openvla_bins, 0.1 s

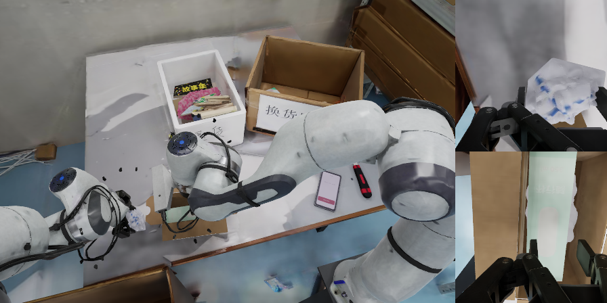R -107 167 921, -2 55 83, -20 -82 54, 46. L -320 232 959, 20 50 85, -15 -84 53, 75. Camera 1032, 0 -55 -84

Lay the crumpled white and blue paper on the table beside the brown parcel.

128 133 136 128 127 127 130 128 132 133 127 127 128 103
